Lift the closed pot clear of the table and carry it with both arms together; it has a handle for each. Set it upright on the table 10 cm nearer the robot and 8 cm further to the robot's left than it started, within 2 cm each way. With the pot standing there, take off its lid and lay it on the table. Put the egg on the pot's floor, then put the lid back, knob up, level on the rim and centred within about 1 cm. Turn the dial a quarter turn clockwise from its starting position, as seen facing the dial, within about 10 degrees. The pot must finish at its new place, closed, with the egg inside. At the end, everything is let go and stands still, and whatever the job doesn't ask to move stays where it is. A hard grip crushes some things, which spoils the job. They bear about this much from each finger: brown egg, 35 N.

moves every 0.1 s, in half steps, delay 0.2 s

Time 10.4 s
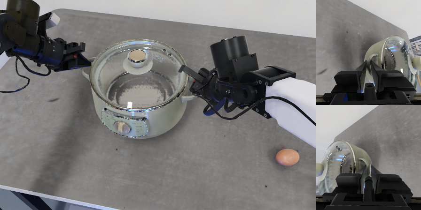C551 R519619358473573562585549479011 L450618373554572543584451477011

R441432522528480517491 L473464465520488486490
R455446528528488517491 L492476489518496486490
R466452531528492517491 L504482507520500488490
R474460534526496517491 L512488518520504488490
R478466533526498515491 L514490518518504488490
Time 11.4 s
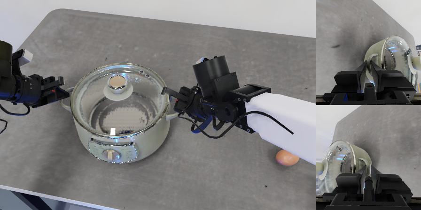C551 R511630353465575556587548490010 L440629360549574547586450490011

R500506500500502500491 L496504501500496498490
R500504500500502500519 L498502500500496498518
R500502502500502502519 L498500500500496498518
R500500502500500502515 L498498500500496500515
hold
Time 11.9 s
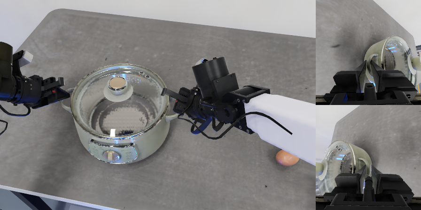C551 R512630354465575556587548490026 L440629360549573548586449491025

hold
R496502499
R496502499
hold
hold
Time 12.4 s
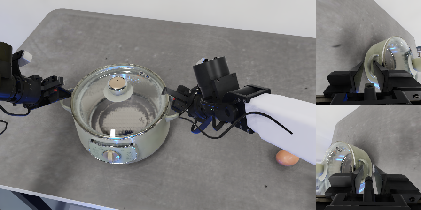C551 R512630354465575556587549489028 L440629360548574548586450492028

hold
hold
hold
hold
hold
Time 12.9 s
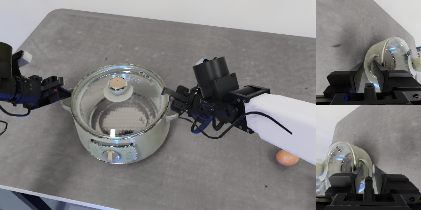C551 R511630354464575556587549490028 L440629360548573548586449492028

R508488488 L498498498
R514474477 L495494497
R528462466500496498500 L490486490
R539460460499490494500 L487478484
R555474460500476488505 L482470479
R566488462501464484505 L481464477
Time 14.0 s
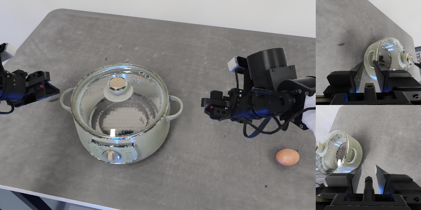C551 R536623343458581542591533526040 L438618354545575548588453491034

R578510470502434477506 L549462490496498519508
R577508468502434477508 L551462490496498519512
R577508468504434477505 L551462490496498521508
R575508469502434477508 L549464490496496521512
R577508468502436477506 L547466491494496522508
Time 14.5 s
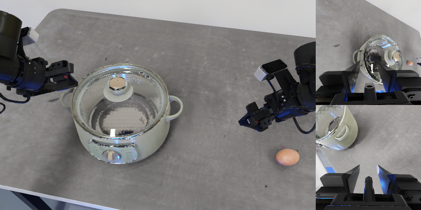C551 R556626338459588523574517565052 L452608352534582546594467489051

R579508468502436477508 L547464491496496521512
R579508468502436477505 L547466491496496521508
R577510468500436478508 L545472491496496521510
R573512469500438478506 L541480492496496523507
R558520472500438478506 L538494494496496523500
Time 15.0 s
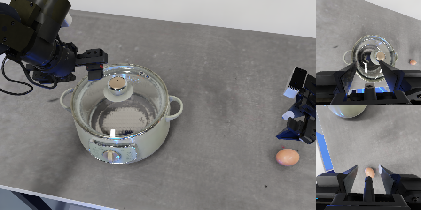C551 R574628335468594510543505590062 L464601351523587544597480489066

R542528475500438478500 L534504497496496523500
R519538484500438480500 L528510498496496521500
R505546487498442480500 L524510499498496519500
R496544489499452484500 L515506501499498515500
R494538491499460486500 L506504501500498510500
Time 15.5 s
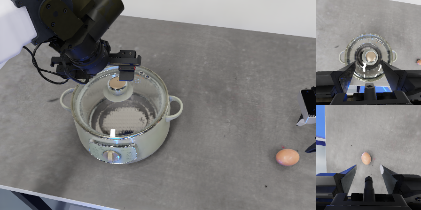C551 R583636331486599500495499600068 L474602350508591541599496490070

R495520493498476492500 L498500502501498506500
R496506493498490498500
R494500491 L496498501
R494500491 L496498501
R494500491 L496498501
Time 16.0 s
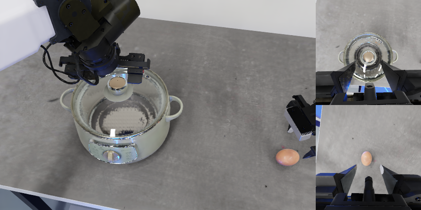C551 R583640331491600499482499598068 L475602350505591541599499490070

R496500491 L496498501
R496500491 L496498501
R494500491
R494500491
R494500491
R494500491
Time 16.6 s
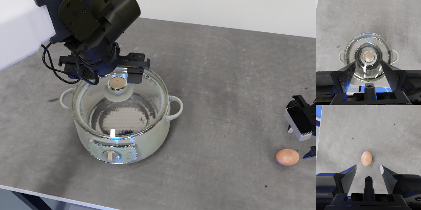C551 R583640331491600499481499598068 L475602350504591542600500491070

R494500491
R494500491
R496500493
R497500496
R497500496
R497500496
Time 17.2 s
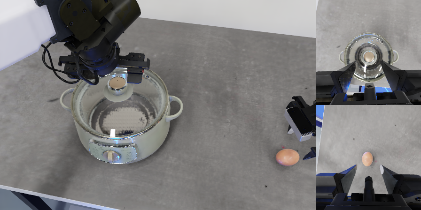C551 R583640331491600498481500598068 L475602350504591542600500491070

R497500496
R497500496
R497500496
R497500496
R497500496
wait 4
R498512498 L501508504
R495524497 L502518508
R494536499 L502530512
R495544503 L503538516
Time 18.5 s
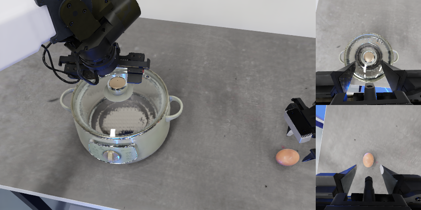C551 R582643329490599497481501598068 L475604351504591542600500491070

R495548503502502500500 L504536518
R493546505 L506536517
R495536507 L505528513
R495530507 L504522511
R497516505502502500492 L503512505500502498492
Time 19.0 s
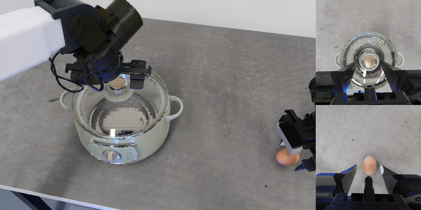C551 R581651329490599497481501598068 L475611354503591542600500492070

R499508504502502500492 L504508501498502498492
R499502504502502500484 L504504499498502498484
R498502502500502500484 L502504500498502498484
R498502502500502500484 L502502500500502498484
R498500502500502498486 L502502498500502498484
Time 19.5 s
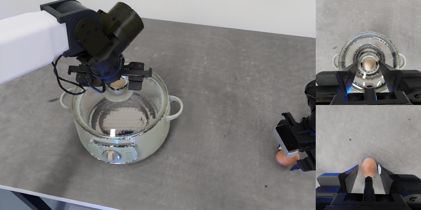C551 R581653329490599498482501598049 L475612355503591542600500492052

R498502502500500498491 L502502498500502500484
R498502502500500498494 L500502498500502500484
R500500502500502498494 L500502498500502500492
R500502502500502498494 L500502498500502500492
R500484502500502498490 L500484500500500500492
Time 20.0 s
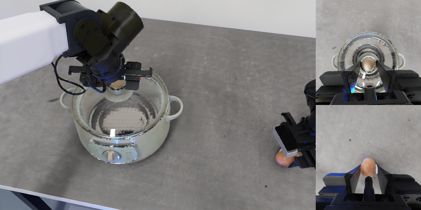C551 R581653329490599498482501598042 L476612355504591542600499491045

R500468502 L501468504502500500490
R487446507502504500490 L496446511504500499490
R474432511502508502490 L494428522511500496490
R444428515503516505490 L473432540513500493490
R422428518502524508490 L449448553511500496490
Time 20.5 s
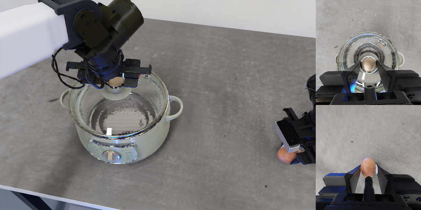C551 R579646330490599498483500599042 L475607355504591541600500491045

R402430522502530512490 L418466571510500498490
R397432525504534511490 L406476582510502498490
R393432528504536511490 L400482590510504498490
R393432528504536511490 L400484593512506498490
R393432528504538511490 L403486595512508498490
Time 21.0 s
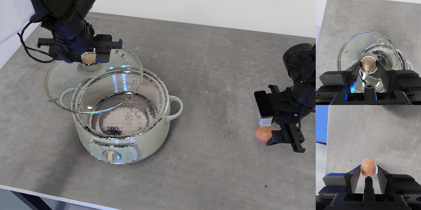C551 R557630335483598503502497600042 L455603368502591541600500494045

R393434528502538512490 L403484595511508496490
R394438530503538514490 L405486595511508496490
R393442528503536514490 L404488593512508498490
R396454529505536513490 L422508579512506498490
R396464529504536511490 L438530566510506498490
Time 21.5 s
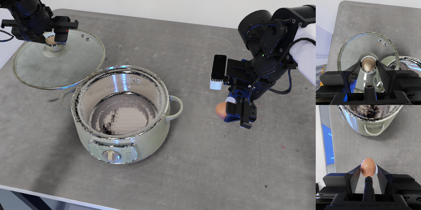C551 R532615340476597511527496596042 L429605388503591541600500493045

R398482533504538511490 L469564547510506498490
R401494534506538511490 L491588536511508496490
R401500536508538511490 L506602527511506496490
R400500539509538513490 L508600529513504495490
R398498541509538513490 L506580529516504497490
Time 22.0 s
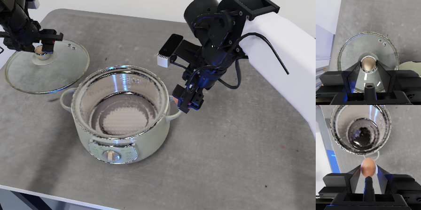C551 R508612345473594518550497587042 L420626393503592539600500492045

R398500541509538513490 L504564528516502497490
R402500538511536512490 L505538524514502497490
R405500535511534512490 L504522520510502498490
R423498532508530511490 L505508513505502497490
R438498529508526509490 L504508507502502498490
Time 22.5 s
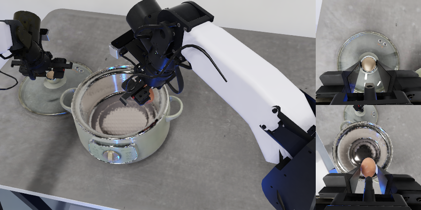C551 R483614351471591530570499571042 L420644394504591541600500492045

R469498520505518503490 L503506504502502500526
R489496515504510501490 L503506504502502500526
R498496511504506501490 L503506504502502500519
R498494513506504501490 L504504501
R498494513506504501490 L504504501
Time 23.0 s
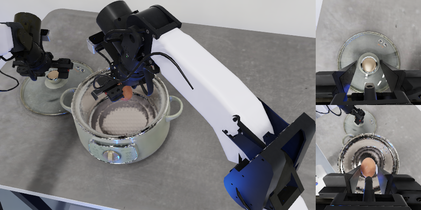C551 R477614353471590532576501566042 L420645395504591542600500492070

R498492513506504501490 L504504501
R496492513506504501490 L504504499
R496492513507504503490 L504504499
R496496513506504501490 L504504501
R496496513506504501490 L502504502
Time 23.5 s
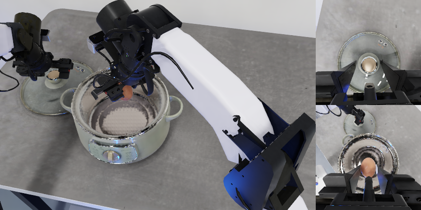C551 R477614353472590532576501565042 L420645395504591542600500492070

R496492513507504503490 L504504501
R496494513506504501490 L504502501
R496494513507504503490 L504504501
R496492513507504503490 L504504501
R496494513506504501490 L504504501
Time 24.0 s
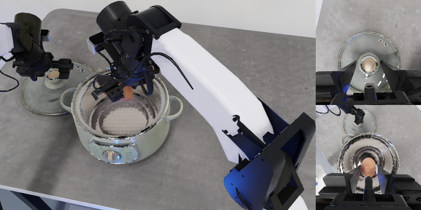C551 R477615353472591532576501565042 L420645395504591542600500492070

R496490513507502503490 L502504502
R496492513507502503490 L504502501
R496494513506502501490 L504502499
R496490513507502503490 L504502499
R496492513506504501490 L504502499
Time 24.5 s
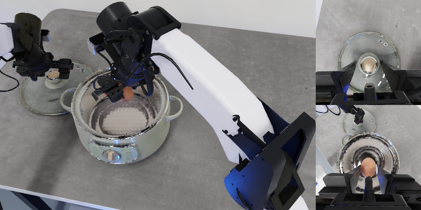C551 R477614353472590532576501565042 L420645395504591542600500492070

R496494511506502501490 L502502500
R496494511506502501490
R496496511506502501490
R496494513506502501490
R496494513507502503490
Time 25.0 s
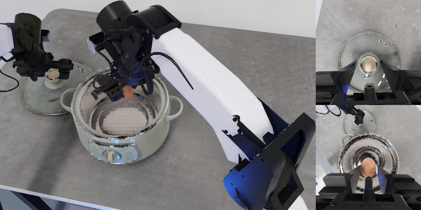C551 R477614353472591532576501565042 L420645395504591542600500491070

R496494513507502503490
R496494513506504501490
R495490513507502503490
R496490513507502503490
R496494511506502501490
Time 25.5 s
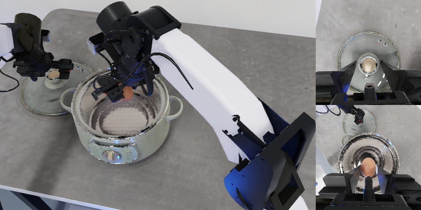C551 R477614353472590532576501565042 L420645395504591542600500491070

R496494511506502501490
R496494513506502501490
R496494513506502501490
R496494513506502501490
R496496511506504501490
R496496511506504501490
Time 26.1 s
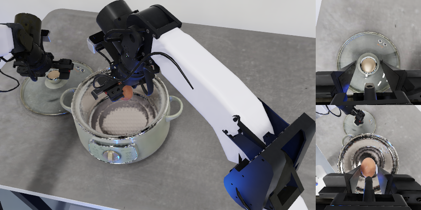C551 R477614353472590532576501565042 L420645395504591542600500491070

R496496513506502501490
R496492513507502503490
R496492513507502503490
R491508518506502501490
R486524523
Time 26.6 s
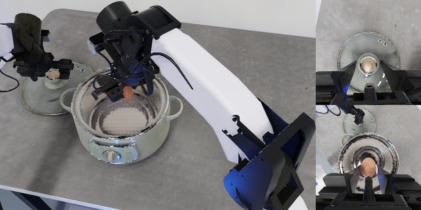C551 R478615353472591532576501565042 L420645395504591542600500491070

R482548530504502499490
R478566535502502498490
R477572535499502496490
R475570536502502498490
R482560530502502498490
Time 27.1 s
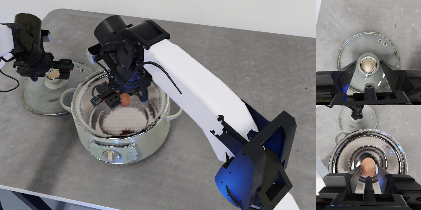C551 R474627356474592530576500565042 L420645395504591542600500491070

R485554526
R490540520
R491530518506502501490
R493512518507502503490
R493502518509502504490
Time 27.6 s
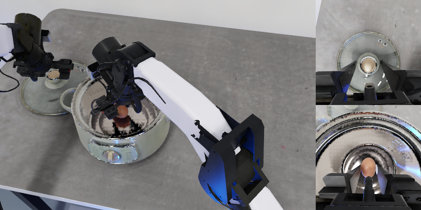C551 R472641359477594527576500565042 L420645395504591542600500491070

R495500513507502503515
R495498513507502503515
R496498513506502501512
R496500513
R496498511
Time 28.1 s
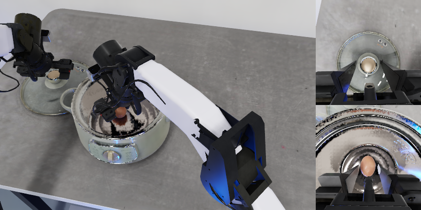C551 R472642359476593528576500565055 L420645395504591542600500491070

R496498511
R498498513
R498498513
R498498513
R496496513
R496496511
R498496511
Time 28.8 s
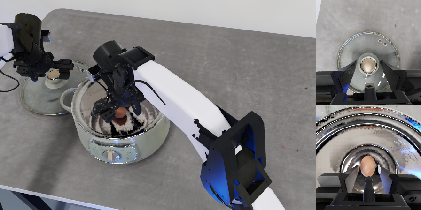C551 R472642359476593528576500565056 L420645395504591542600500491070

R498498511
R498498513
R496496513
R496496513
R496496511
R498498511
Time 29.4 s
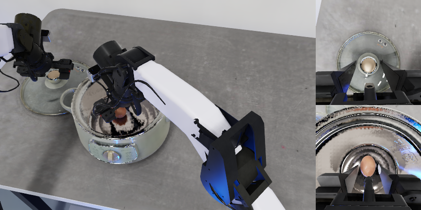C551 R472642359476593528576500565056 L420645395504591542600500491070

R498498513
R498498513
R501482506 L500500498500500500476
R504466501 L497498495500500500476
R511440496507502503500 L497498495500500500460
R516422491509502502500 L500496498500500500472
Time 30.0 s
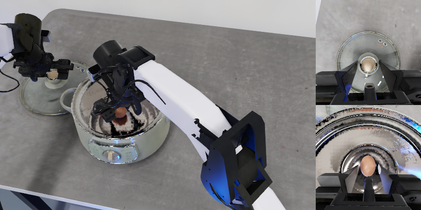C551 R472638358476593528576501565056 L420646394504591541600500491047

R518408486511502504500 L500494502500500500476
R517402484511504506500 L500494500500500500476
R511416473516508507500 L501476506504500499476
R505432462522512506500 L500456512506500499490
R490454449531520510492 L501418514508500498490
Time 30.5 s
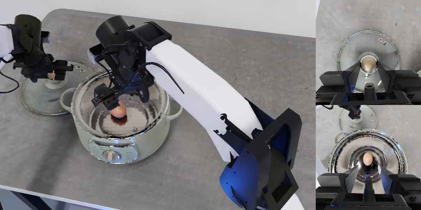C551 R477620353473591532577500564056 L420646394504591541600500491045

R482468442537528513492 L502384522514500499490
R477480437542532514488 L501348526518500498490
R477482435542536516492 L500336522514500499490
R479482435544538518490 L507342507510500500490
R481480435545538520493 L513354493506500499490
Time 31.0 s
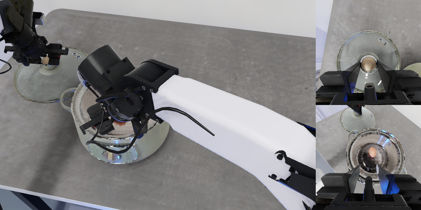C551 R475616334476580555585491551042 L420624396505590543600499491045

R484488442545538520491 L536384474
R488496449543538520494 L560408461
R494510469542538518500 L593444443
R496520480542538518500 L607460434508498498490
R499536494542538518500 L612470430510496498490
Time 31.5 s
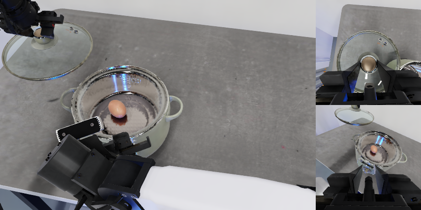C551 R471619317487555582596487524031 L433604386505591541599499489045

R502540500543538520500 L611474433512494498490
R500540500541536520500 L609474435512492498490
R502538498540534518500 L609472435512492498490
R504530497536528517500 L602480439512492498490
R504522497531524514500 L592488441510492498490
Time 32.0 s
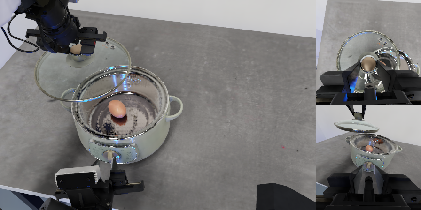C551 R471632316504530595600491498031 L461603367506591541599499487045

R502504500521516512500 L567498456510490498490
R500494500512510510500 L551504471512490498490
R498484502508506509500 L529510490512490500490
R500488500507504505500 L513512505514490499490
R502490500507504503500 L504510509512492500490
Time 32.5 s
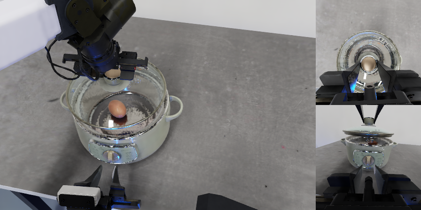C551 R472635316510522597600496491031 L476608355506592539599499488045

R500490500507504503500 L500508508510494500490
R502490500507504503500 L498500509508496500490
R502490500507504503500 L496498509506496501490
R502490500507504503500 L496496509506498499526
R500492500507504503500 L498494509506498499526
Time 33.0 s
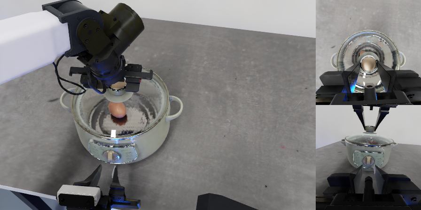C551 R472635316510522597599496491031 L476613354504592539599500490045

R500492500507504503500 L497494507504498501521
R500494500 L495494503502498502505
R500494500 L495494503
R498494500 L495494503
R498494500 L496494503
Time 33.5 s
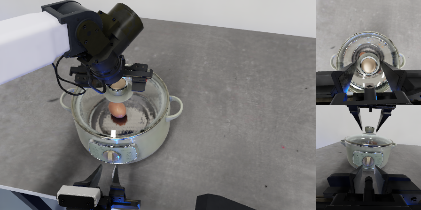C551 R472634316511521597599496490031 L476613355505591540600499490070

R500494500 L496494503
R500494500 L496494503
R498494500 L496494503
R500494500 L496494501
R500494500 L496494503
R500494500 L496494503
R500494500 L496494503
R500494500 L496494501
R500494500 L496494501
R500494500 L496496501
R500494500 L498496500
R500494500 L498496500
R500494500 L498496500
R498496500 L498496500
L498496500
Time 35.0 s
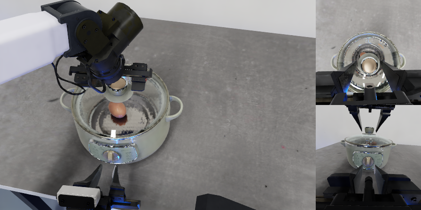C551 R472634316511520597599497489031 L476613355505591541600499490070

hold
hold
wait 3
R501500506 L498484492
R500502512 L497468486
R502504520 L498452478
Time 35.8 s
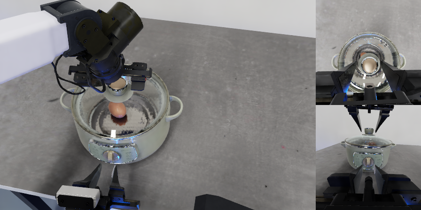C551 R471634316511519597599499489031 L476612355504591541600500491070

R503510524 L494446473
R502510522 L494452473
R501510516497496496500 L493458477
R502508508497496496469 L495480485
R501506504497496496469 L496494493
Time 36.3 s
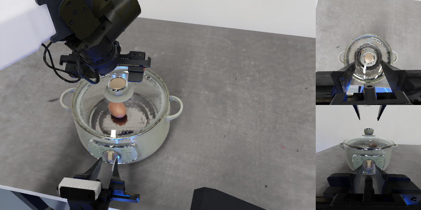C551 R472634320512518598599500488031 L475600350505591542600499491070

R502506502497498496482 L498502498
R501508504496498499489
R501508504496498499489
R501508504495498497489
R501508504496500511490
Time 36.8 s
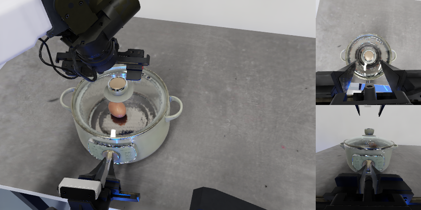C551 R471634320511518598599499489012 L475599349504591541600499491070

R501508504498502523490
R501508504501506547490
R501508504503510567490
R501508504504512583490
R499508504506514591490
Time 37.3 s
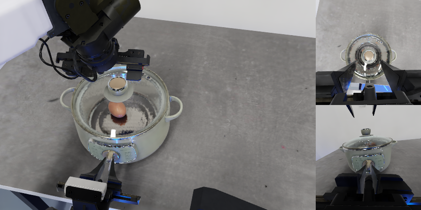C551 R471634320511518598596523485012 L475599349504591541600499491070

R499506504507514595490
R499506504507516596490
R499506504508516598490
R499504504507516596490
R499504504507514586490
